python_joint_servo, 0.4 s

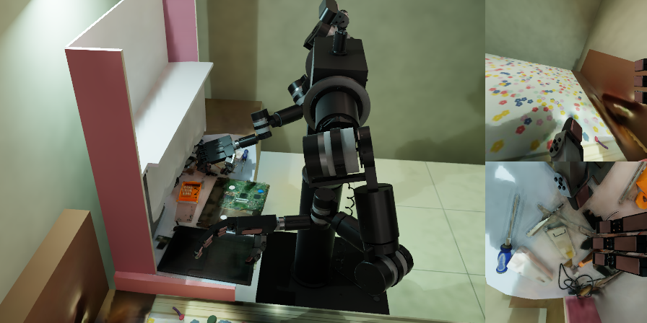R joints 120 -73 -139 -75 -27 27 34, 506 -282 31, 20 52 -83, 83 -54 -13, 61, tips -26 90 163, -12 149 174, -28 176 156, -25 196 129. L joints 105 66 125 119 80 -55 149, 274 492 222, 54 2 -84, -54 -76 -36, 122, tips -34 -91 164, 70 -223 214, 66 -250 188, 62 -267 155. Camera 117 1550 1361, 12 -82 -56, -99 -14 0
right.servo_j([2.102, -1.266, -2.432, -1.311, -0.469, 0.465, 0.586])
right.gripper.move(0.061)
right.move_thumb(-0.026, 0.090, 0.163)
right.move_index(-0.012, 0.149, 0.174)
right.move_middle(-0.028, 0.176, 0.156)
right.move_ring(-0.025, 0.196, 0.129)
left.servo_j([1.838, 1.152, 2.175, 2.071, 1.401, -0.963, 2.593])
left.gripper.move(0.122)
left.move_thumb(-0.034, -0.091, 0.164)
left.move_index(0.070, -0.223, 0.214)
left.move_middle(0.066, -0.250, 0.188)
left.move_ring(0.062, -0.267, 0.155)

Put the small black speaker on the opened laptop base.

right.servo_j([2.062, -1.277, -2.414, -1.346, -0.500, 0.508, 0.584])
right.move_thumb(-0.026, 0.090, 0.164)
right.move_ring(-0.025, 0.196, 0.128)
left.move_middle(0.065, -0.250, 0.188)
